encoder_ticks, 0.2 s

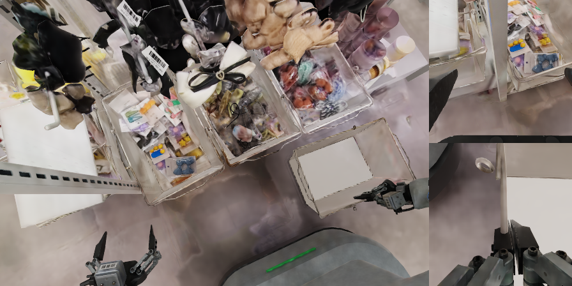R joints -123 44 46 100 -17 27 -46, 87 -318 135, 14 55 -82, 99 -6 13, 3. L joints 120 -71 -72 -135 -25 29 32, 307 336 388, 79 -21 -57, -27 -96 -2, 101. Camera 301 132 950, 19 -10 -98, -41 -91 1
650,2553,2574,3191,1860,2353,1521,3,3408,1238,1229,512,1768,2381,2417,101

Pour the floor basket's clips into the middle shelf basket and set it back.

654,2557,2571,3185,1854,2363,1531,0,3408,1238,1229,512,1768,2381,2417,101
